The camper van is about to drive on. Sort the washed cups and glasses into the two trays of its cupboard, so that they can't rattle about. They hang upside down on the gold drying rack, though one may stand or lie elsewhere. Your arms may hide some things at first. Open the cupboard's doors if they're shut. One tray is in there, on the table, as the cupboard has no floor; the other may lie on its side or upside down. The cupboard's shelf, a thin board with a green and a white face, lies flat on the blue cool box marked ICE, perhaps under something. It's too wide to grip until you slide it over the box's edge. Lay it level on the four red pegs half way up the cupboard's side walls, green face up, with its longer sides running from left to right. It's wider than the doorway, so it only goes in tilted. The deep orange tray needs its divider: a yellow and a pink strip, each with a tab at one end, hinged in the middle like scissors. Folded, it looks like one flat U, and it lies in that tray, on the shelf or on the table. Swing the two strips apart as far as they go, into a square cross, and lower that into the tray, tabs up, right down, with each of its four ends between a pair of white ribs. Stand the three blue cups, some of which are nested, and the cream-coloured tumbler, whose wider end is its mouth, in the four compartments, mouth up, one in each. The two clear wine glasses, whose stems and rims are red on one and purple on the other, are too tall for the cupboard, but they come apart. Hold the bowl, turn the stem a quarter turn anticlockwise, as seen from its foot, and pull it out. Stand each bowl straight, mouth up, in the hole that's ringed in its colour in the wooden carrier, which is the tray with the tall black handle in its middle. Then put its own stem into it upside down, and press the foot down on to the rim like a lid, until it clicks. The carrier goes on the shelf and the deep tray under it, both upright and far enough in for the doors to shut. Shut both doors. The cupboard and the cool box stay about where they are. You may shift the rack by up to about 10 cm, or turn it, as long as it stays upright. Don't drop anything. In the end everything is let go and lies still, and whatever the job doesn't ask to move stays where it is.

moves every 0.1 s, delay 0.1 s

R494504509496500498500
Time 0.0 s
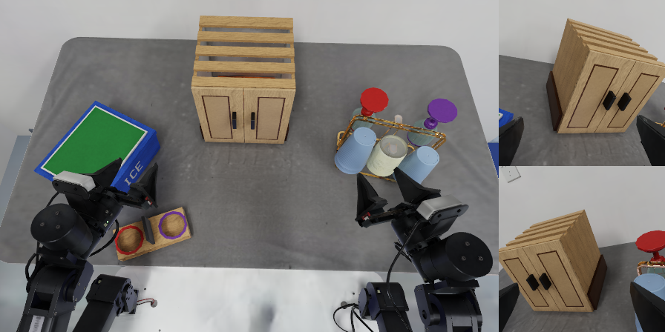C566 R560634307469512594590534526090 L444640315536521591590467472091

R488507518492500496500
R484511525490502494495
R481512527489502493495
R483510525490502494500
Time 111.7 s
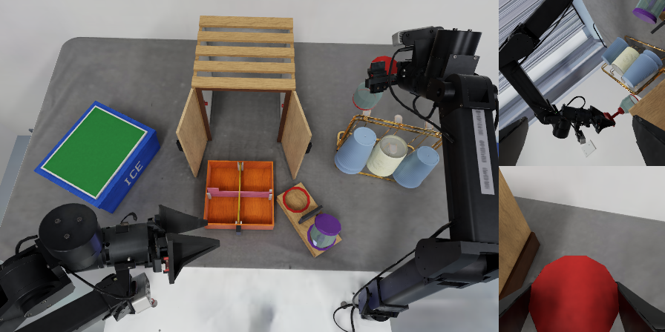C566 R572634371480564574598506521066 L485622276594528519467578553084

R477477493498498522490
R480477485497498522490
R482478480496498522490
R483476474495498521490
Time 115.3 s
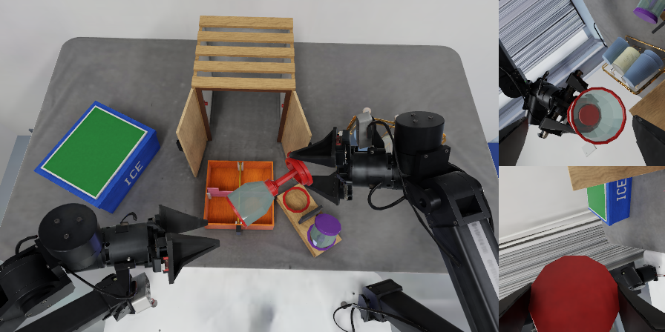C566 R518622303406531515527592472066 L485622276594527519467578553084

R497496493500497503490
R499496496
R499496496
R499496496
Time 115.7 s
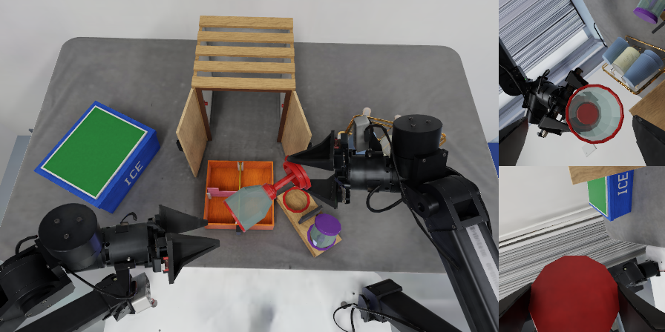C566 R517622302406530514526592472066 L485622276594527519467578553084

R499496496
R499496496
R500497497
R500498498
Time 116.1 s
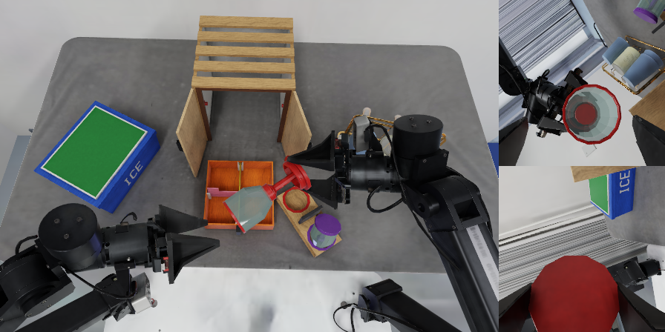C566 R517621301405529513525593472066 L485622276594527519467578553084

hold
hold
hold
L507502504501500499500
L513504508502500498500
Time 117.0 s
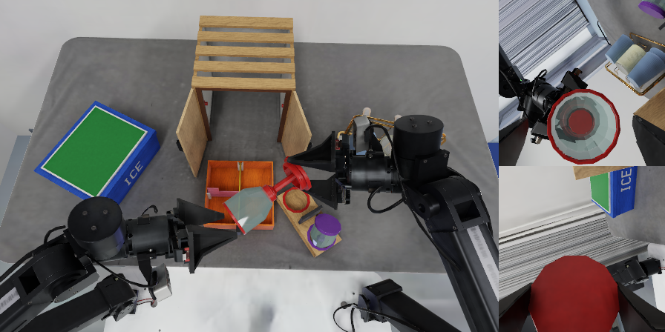C566 R517621301405529513525593473066 L493625281595525519469578555084

L512498509
L512499509
L507498506
L505496504
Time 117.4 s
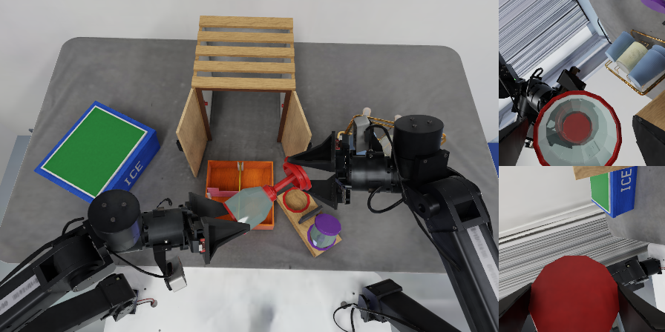C566 R517621301405529513525593473066 L497625284595524519469578555084

L506496505
L506497505
L503497503
L501497501
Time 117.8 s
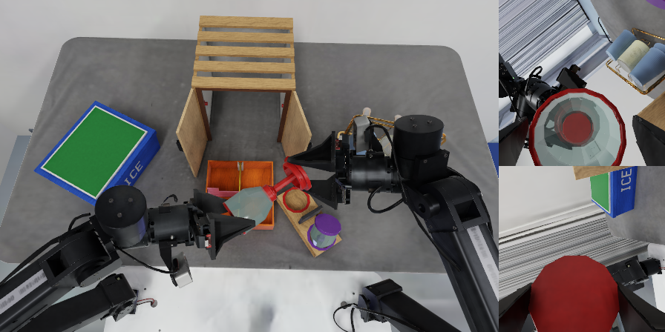C566 R517621301405529513525593473066 L498625285595524519470578555084

L500497501501499499460
L500498501501499499460
L500498501501500499470
L500500501500500500479
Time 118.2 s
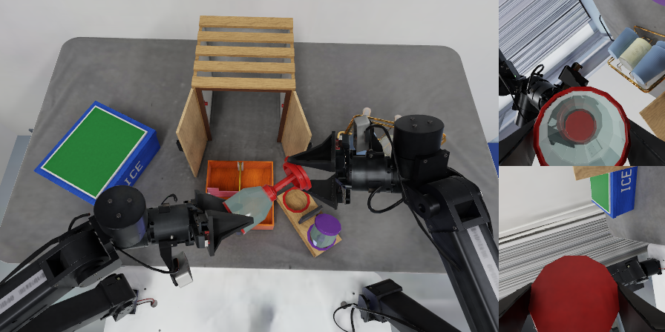C566 R517621301405529513525593473066 L498624285595523519470578556062

L500500500500500500479
L500500500500500500479
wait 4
L500500500497500497490
L500500500494501495490
R500500499502500501490 L500499500490501492490
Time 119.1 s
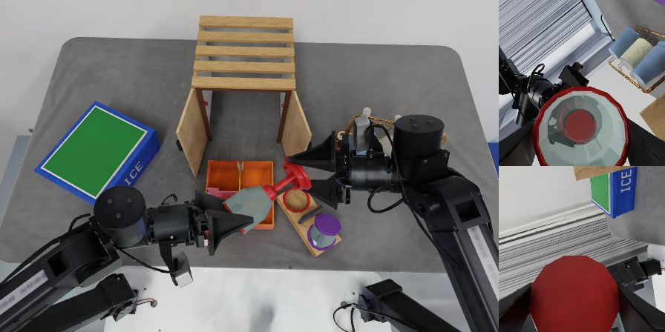C566 R517621301405529513525593473066 L498624285596521518473580553062

R499499499503500502490 L500498499487502491490
R499498500503500503490 L500497500485502489490
R499499500503499503490 L500497500484502488490
R499499500503499502490 L501497500483502488490
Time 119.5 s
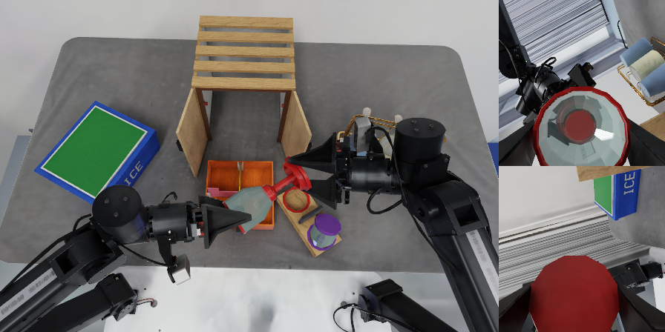C566 R517621301405527515523594476066 L498625285598512513484591538062

R499498499503499503490 L500497499483502487490
R499498499503499503490 L500496499483502487490
R500498499503499503490 L500496500483502488490
R500498499504499503490 L500496500483502488490
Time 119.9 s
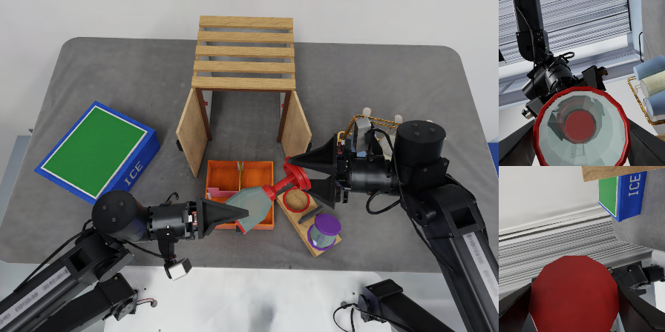C566 R517621301404524515521596480066 L499624285600501510497598521062

R499498499503499502490 L500497500483502487490
R499498500503499502490 L500497500483502487490
R499498500503499503490 L500497500483503488490
R499498499504499503490 L500496500483503488490
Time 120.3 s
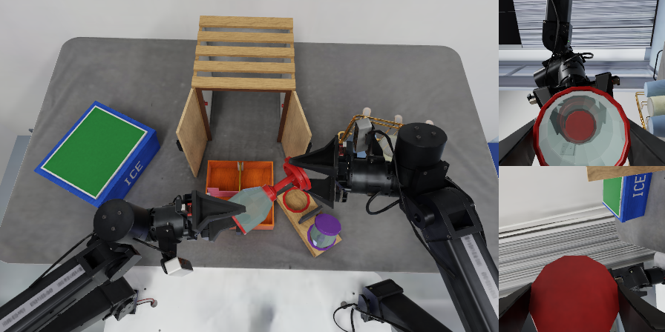C566 R517621301403521515518597484066 L499624284599486508514599497062

R499498499504499503490 L500497500483502487490
R499499500503499503490 L500497501483502487490
R499499500503499502490 L499497501483502488490
R499498499503499502490 L499497500483502488490
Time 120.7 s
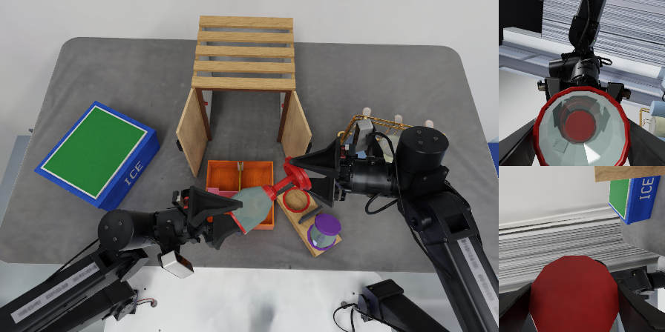C566 R517621301403518515516598488066 L499623284596473509528593477062

R500499499503500503490 L500498501482502488490
R500499500503500503490 L500498502483502488490
R499499501503500502490 L499498502483502489490
R499499500503500501490 L499499502486501491490
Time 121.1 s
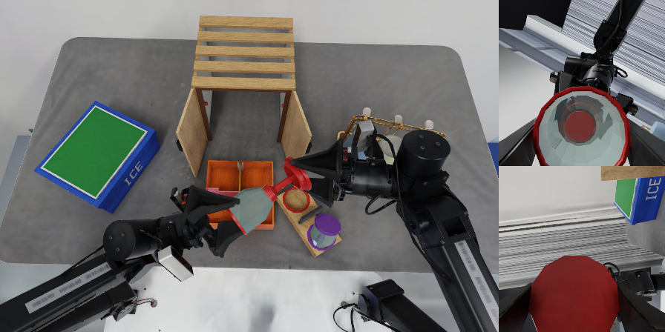C566 R517620301402514515513599490066 L499623284592463512539583460062

L500500503488501493490
L500501503493500496490
R500501502 L500501503496499498490
R500501502 L500502503498499500490
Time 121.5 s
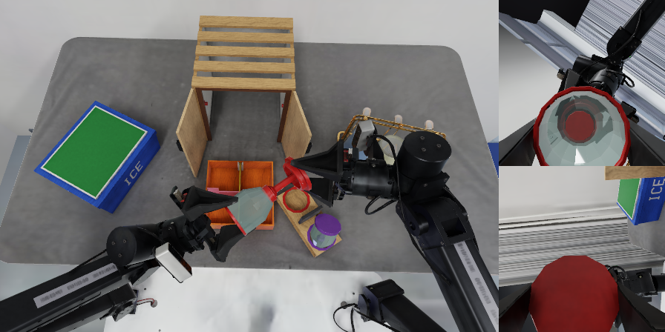C566 R517620301402513515512599492066 L498622284589457515544575451062

R500501502 L500502502500499502490
R501501502 L499502502501499503490
R502500503 L499502501503498503490
R503500503 L499502501503498503490
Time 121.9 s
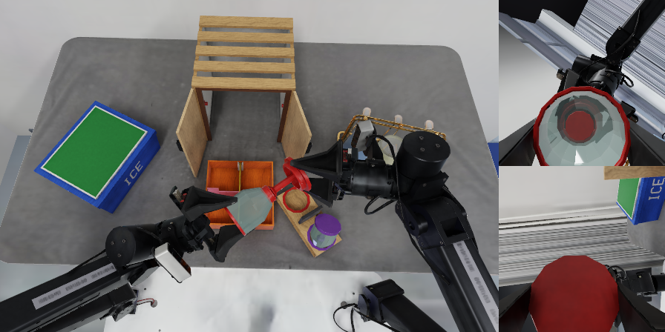C566 R517620301402513515512599492066 L498622284590459515543576451062

R503500503 L498502500503498503490
R503500503500500500490 L498502500503499503490
R503500502 L498501500502499502490
R503500502 L499501499
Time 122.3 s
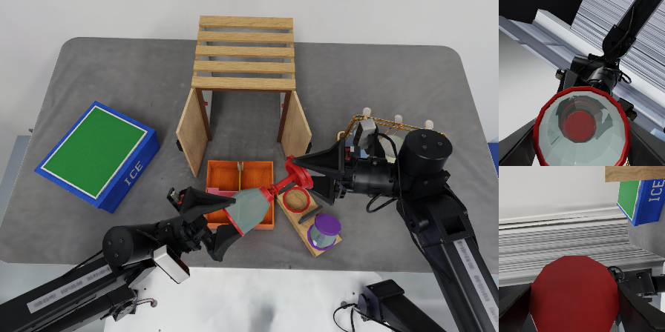C566 R518620302402513515512599492066 L497623284591461514541579455062

R503500502 L499501499
R502501502
R501501502
R501501502
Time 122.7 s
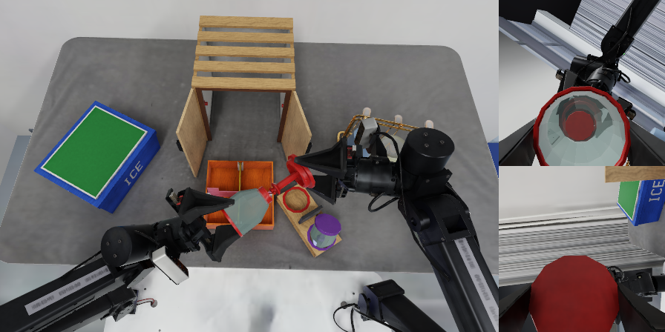C566 R519620302402513515512599492066 L497623283591461514541579455062

R501501502
hold
hold
hold
R504502501500501498490 L498502500499500501490
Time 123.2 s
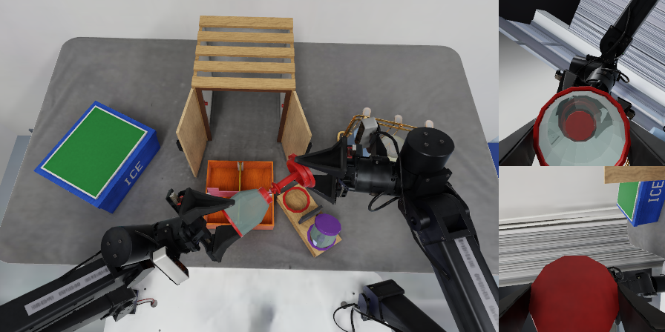C566 R519620302402513515512599492066 L497623283591461514541580456062

R508503502501502498490 L497504499498500502490
R512509497505503495490 L500509502495499506490
R513513493508503493490 L504514506491499508490
R515522487510505490490 L512519513488498511490
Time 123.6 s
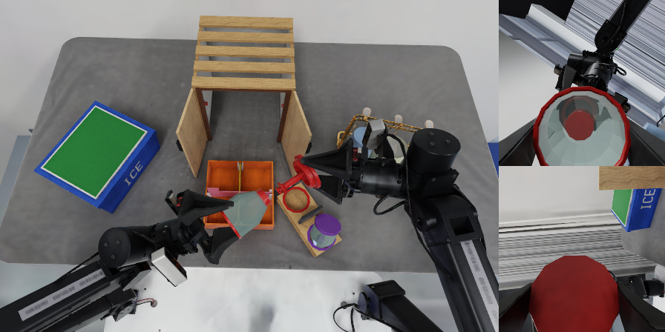C566 R523622301403517519517598497066 L497626284593468517536580452062

R516529484512506487490 L517520517486498513490
R510521489508504491490 L511513512490499509490
R511522491508504491490 L510513510491499508490
R516528490509505489490 L512513512490499509490
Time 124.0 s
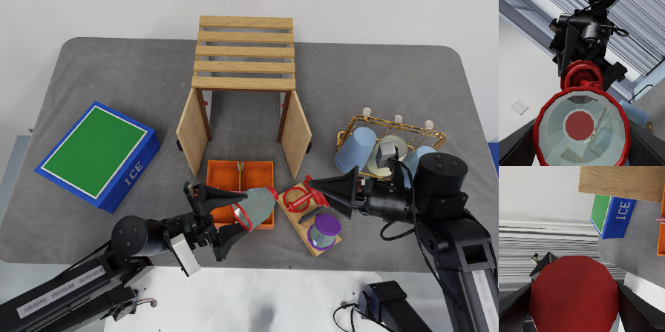C566 R527630296408526527529595507066 L502633288596484522527577442062

R515527490508504490490 L512513512490499508490
R515528493508503490490 L512514511490499508490
R518532495509503488490 L513514512489499509490
R518530495508502489490 L511512511490499509490
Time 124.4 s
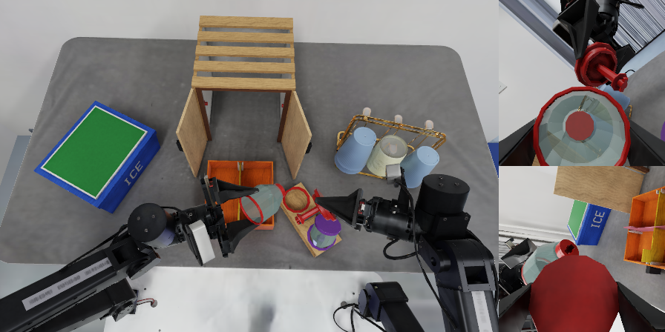C566 R534641292414535536543589515066 L507639293597499526518572433062

R517530501509501488490 L511514510490499509490
R518532506510500487490 L513515511489498510490
R516528507509500488490 L512513510490498508490
R515526512508499487490 L512514510489499509490
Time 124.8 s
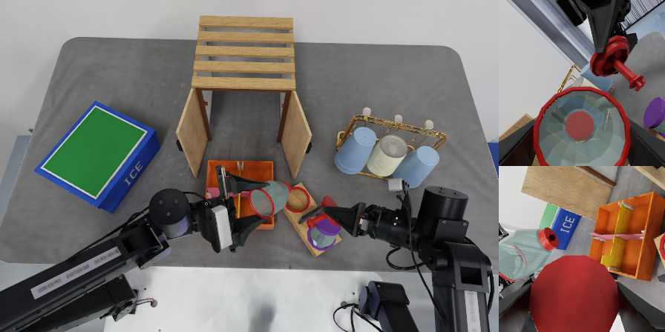C566 R540652294420544541556580523066 L511645298595516528511565425062

R515526519509499485490 L513516511488499510490
R513521517507499488490 L510513508490499508490
R513517521509499487490 L511516510489498509490
R514518525510498484490 L515518512487498511490
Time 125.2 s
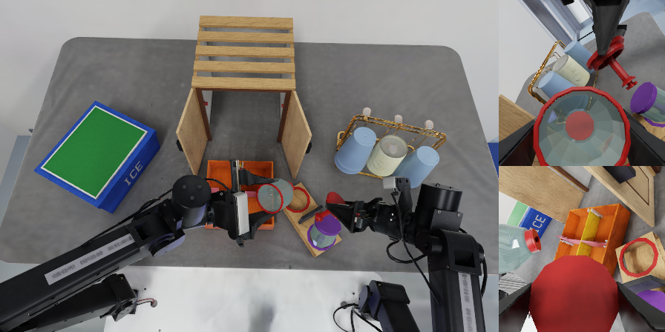C566 R545660300427553544567568530066 L515651302591532527505555417062

R517519528510498481490 L517522513485498513490
R518516526510497480490 L516524512484498514490
R518513522510497480490 L515525511484497514490
R519511519510496480490 L515526510484497513490
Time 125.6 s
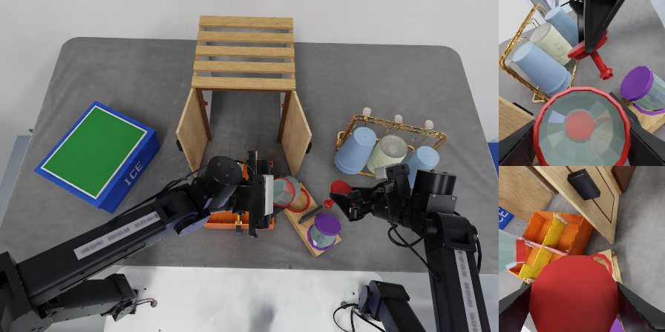C566 R552667309440564548580545539066 L521660307582553522499539408062

R520510515510496481490 L515526510484497513490
R521509513510496481490 L515526510484497514490
R521508511510496482490 L514527509484497514490
R519507509508496484490 L512526507485497512490
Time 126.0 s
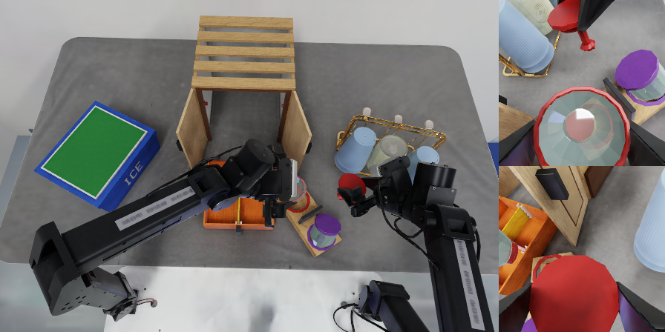C566 R560671314454571553586520547066 L527669312569571514498521402062

R513505505505497489490 L508519504489498508490
R510503503504498492490 L506515503491498507490
R508503502503499494490 L507512504492498506490
R507503502503499495490 L507513504493498505490
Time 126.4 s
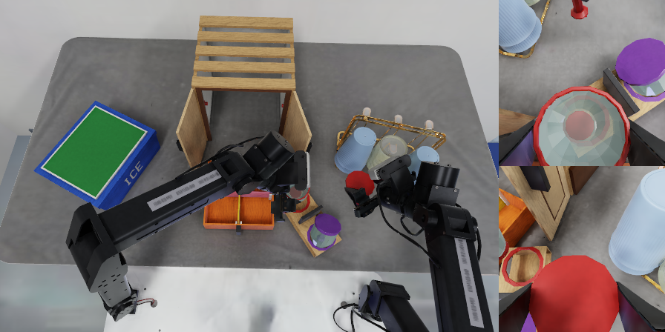C566 R564672315460573555586508551066 L530675313561579508499511401062

R505502502502499496490 L505512502493499505490
R504501502 L504508502495499503490
R502501501 L504507501495499502490
L505507502495499502490
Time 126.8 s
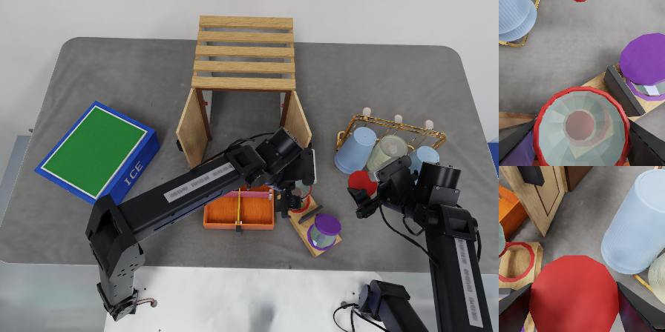C566 R565673316462574556585503552066 L531679314555583504501505400062

L505508502495499502490
L504509501495499503490
L504507501495499502490
L502505500497500501490
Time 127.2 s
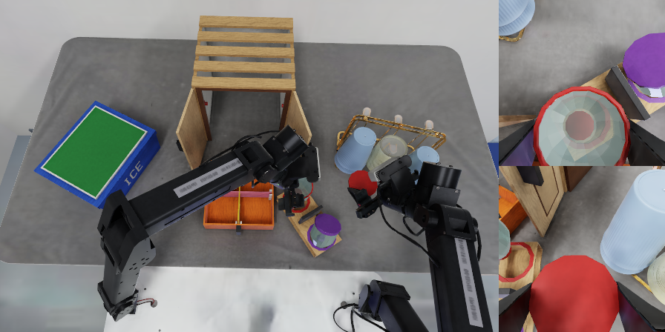C566 R566673316463574556585503552066 L532681315551586502502501400062

L502503500
L502502500
L502502500
L502502500
L502502500
L502501500
